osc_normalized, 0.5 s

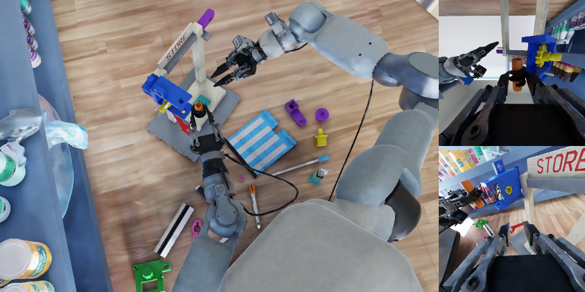R 476 -315 331, 33 85 -42, 86 -45 -23, 30. L 431 -208 388, 84 -54 -3, 54 84 -2, 34. Camera 116 44 1433, 19 -20 -96, -72 -69 0

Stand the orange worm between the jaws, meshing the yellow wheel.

[-0.002, 0.003, 0.001, 0.004, 0.002, 0.002, 0.38, 0.067, 0.030, -0.088, 0.001, -0.055, 0.377, 1.00]
